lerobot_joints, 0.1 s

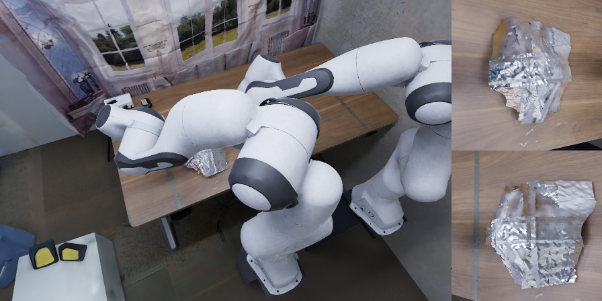R joints 49 13 -7 -117 37 143 60, 454 199 274, 0 45 -89, -1 -89 -45, 77. L joints -8 3 43 -125 -25 109 93, 430 468 275, -1 -45 -89, 0 -89 45, 76. Camera -74 467 1017, 48 -22 -85, -41 -91 0
{"right_j1.pos": 48.7, "right_j2.pos": 13.2, "right_j3.pos": -7.0, "right_j4.pos": -117.2, "right_j5.pos": 37.3, "right_j6.pos": 143.2, "right_j7.pos": 59.6, "right_grip.pos": 99, "left_j1.pos": -8.1, "left_j2.pos": 3.3, "left_j3.pos": 43.4, "left_j4.pos": -125.3, "left_j5.pos": -25.2, "left_j6.pos": 109.2, "left_j7.pos": 93.0, "left_grip.pos": 98}

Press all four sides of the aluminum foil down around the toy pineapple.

{"right_j1.pos": 48.6, "right_j2.pos": 13.5, "right_j3.pos": -7.0, "right_j4.pos": -117.1, "right_j5.pos": 37.5, "right_j6.pos": 143.3, "right_j7.pos": 59.4, "right_grip.pos": 99, "left_j1.pos": -8.1, "left_j2.pos": 3.3, "left_j3.pos": 43.4, "left_j4.pos": -125.3, "left_j5.pos": -25.2, "left_j6.pos": 109.2, "left_j7.pos": 93.0, "left_grip.pos": 98}
